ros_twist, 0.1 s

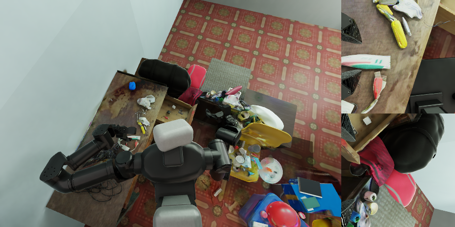R 381 -332 122, 78 23 -58, 29 -96 1, 92. L 209 312 58, -1 -21 -98, -100 9 -1, 44. Camera 4 3 1162, 31 -1 -95, -7 -100 -1

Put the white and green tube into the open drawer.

right_twist: {linear: {x: 0.000, y: 0.000, z: 0.000}, angular: {x: 0.00, y: 0.00, z: 0.00}}
right_gripper: {position: 0.092}
left_twist: {linear: {x: -0.016, y: 0.007, z: -0.022}, angular: {x: -0.01, y: 0.04, z: 0.03}}
left_gripper: {position: 0.046}
